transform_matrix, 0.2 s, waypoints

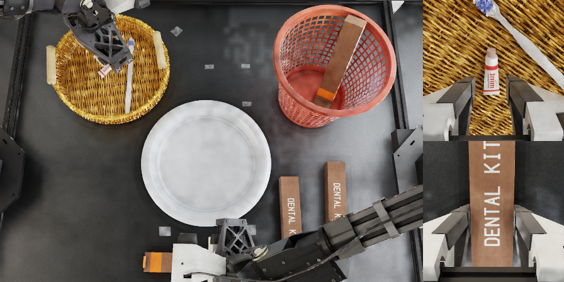R -164 -4 18, 2 37 -93, 100 -2 1, 34. L 249 213 37, -2 2 -100, -70 -71 0, 27. Camera -155 2 803, 28 -1 -96, 0 -100 1
right matrix: 0.013 1.000 0.016 -0.164 0.930 -0.018 0.367 -0.004 0.367 0.010 -0.930 0.018; gripper: 0.034
left matrix: 0.709 -0.705 -0.021 0.249 -0.704 -0.710 0.019 0.213 -0.029 0.001 -1.000 0.037; gripper: 0.027

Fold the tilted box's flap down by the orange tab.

right matrix: 0.015 1.000 0.020 -0.159 0.932 -0.021 0.362 -0.009 0.362 0.013 -0.932 0.044; gripper: 0.000
left matrix: 0.645 -0.764 0.006 0.235 -0.764 -0.645 -0.026 0.193 0.024 0.012 -1.000 0.096; gripper: 0.028
